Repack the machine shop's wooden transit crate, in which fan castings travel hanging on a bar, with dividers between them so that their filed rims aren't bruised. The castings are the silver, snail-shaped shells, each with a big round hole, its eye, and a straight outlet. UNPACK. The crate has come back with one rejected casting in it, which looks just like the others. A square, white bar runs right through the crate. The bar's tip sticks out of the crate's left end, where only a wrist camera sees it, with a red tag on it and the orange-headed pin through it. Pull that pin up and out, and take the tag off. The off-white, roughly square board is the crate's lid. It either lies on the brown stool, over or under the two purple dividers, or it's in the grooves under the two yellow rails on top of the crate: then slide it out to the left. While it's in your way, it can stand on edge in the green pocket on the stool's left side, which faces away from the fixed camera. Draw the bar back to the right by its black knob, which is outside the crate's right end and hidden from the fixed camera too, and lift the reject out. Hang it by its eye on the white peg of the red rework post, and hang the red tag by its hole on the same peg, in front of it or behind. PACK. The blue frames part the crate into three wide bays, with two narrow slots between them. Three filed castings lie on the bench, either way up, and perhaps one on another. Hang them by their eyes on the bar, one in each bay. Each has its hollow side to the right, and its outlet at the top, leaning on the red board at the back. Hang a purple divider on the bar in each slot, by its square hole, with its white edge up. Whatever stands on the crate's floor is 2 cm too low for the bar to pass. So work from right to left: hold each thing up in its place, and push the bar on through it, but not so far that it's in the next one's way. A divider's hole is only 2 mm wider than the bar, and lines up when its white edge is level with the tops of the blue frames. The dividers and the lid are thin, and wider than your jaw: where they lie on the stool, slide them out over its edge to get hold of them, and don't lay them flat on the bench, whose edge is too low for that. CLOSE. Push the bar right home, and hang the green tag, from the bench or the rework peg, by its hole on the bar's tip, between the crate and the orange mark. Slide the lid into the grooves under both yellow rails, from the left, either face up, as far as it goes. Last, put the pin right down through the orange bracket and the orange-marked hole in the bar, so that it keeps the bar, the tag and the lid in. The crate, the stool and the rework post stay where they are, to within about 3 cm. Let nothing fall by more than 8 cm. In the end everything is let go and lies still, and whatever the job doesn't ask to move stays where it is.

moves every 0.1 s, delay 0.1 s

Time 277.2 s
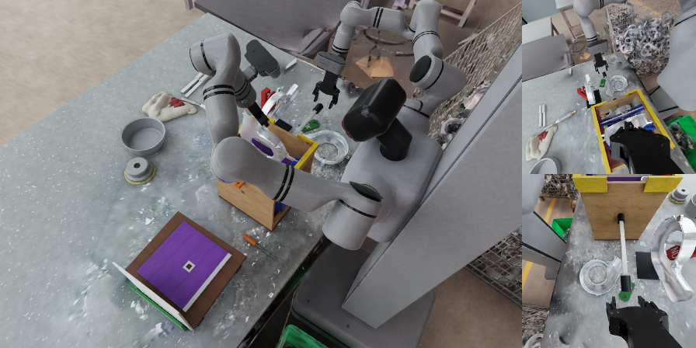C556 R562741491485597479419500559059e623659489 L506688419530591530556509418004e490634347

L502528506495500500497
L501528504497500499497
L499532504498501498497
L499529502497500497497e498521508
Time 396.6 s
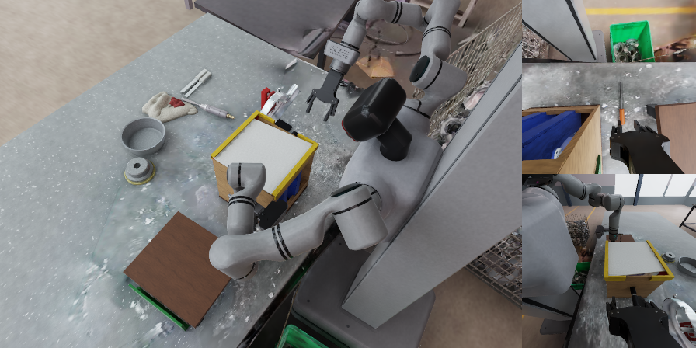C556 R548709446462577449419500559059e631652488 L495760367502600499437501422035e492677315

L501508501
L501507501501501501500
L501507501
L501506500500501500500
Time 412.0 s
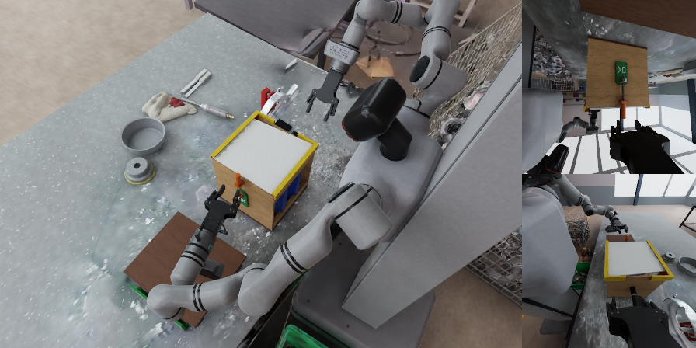C556 R548709446462577449419500559059e631652488 L483710378537506593407502537039e502689307

done
